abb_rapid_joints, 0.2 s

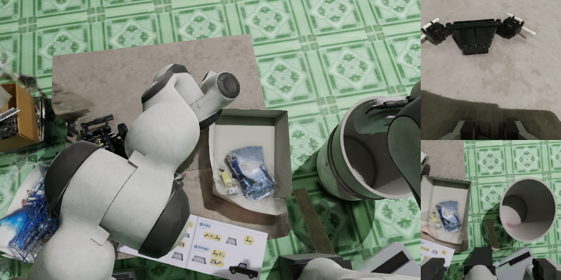R joints -3 -45 -4 -143 -4 99 40, 317 -357 439, 1 -2 -100, 1 -100 2, 78. L joints -44 45 14 -104 24 144 -70, 559 27 16, 19 36 -91, 88 -48 0, 23. Camera 150 -1 989, 29 -2 -96, -8 -100 0
T_ROB_R: MoveAbsJ [-2.7,-44.6,-3.8,-143.3,-3.6,99.3,39.5], vmax, fine, tool0;
T_ROB_R: g_MoveTo 77.7;
T_ROB_L: MoveAbsJ [-44.4,45.4,14.4,-104.5,24.0,144.2,-70.2], vmax, fine, tool0;
T_ROB_L: g_MoveTo 23.3;

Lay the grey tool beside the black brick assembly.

T_ROB_L: g_MoveTo 37.4;
